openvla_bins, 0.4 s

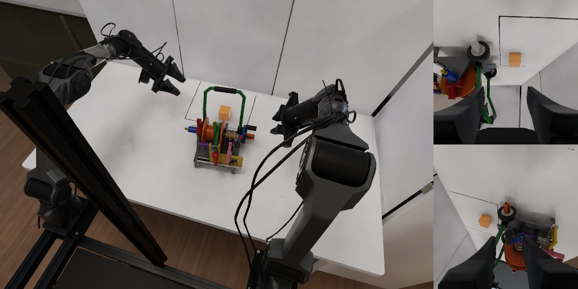R 181 -58 808, -38 18 91, -21 94 -27, 37. L -132 -205 929, 73 51 46, 21 -81 55, 60. Camera 799, 0 -57 -82

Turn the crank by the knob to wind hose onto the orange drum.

130 128 126 128 128 128 98 128 128 128 128 128 128 154
